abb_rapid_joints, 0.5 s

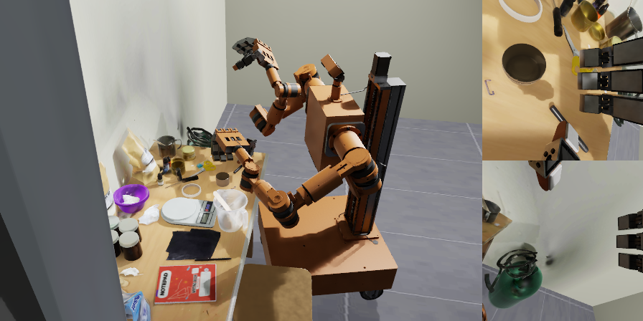R joints 158 -107 -122 -115 -107 91 31, 379 -403 416, 77 -3 -64, 33 87 36, 114, tips -129 -30 147, -227 -163 111, -203 -195 108, -175 -220 96. L joints -153 -75 -11 86 -140 -6 -93, 436 -58 71, 1 11 -99, 89 -45 -4, 35, tips -132 64 125, -132 104 125, -106 129 124, -81 153 113. Camera 580 1623 1223, -9 -82 -56, -99 10 0
T_ROB_R: MoveAbsJ [157.7,-106.7,-121.9,-114.5,-107.0,90.8,30.6], vmax, fine, tool0;
T_ROB_R: g_MoveTo 114.0;
T_ROB_R: Set_thumb [-129.0,-30.0,147.3];
T_ROB_R: Set_index [-226.8,-162.6,110.7];
T_ROB_R: Set_middle [-203.3,-194.7,108.5];
T_ROB_R: Set_ring [-175.5,-220.5,95.6];
T_ROB_L: MoveAbsJ [-152.6,-74.6,-11.3,85.5,-139.7,-6.5,-93.2], vmax, fine, tool0;
T_ROB_L: g_MoveTo 34.7;
T_ROB_L: Set_thumb [-132.5,63.9,125.2];
T_ROB_L: Set_index [-131.6,103.9,124.7];
T_ROB_L: Set_middle [-106.3,129.2,124.0];
T_ROB_L: Set_ring [-81.4,152.5,112.6];

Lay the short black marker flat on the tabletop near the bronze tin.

Stop;
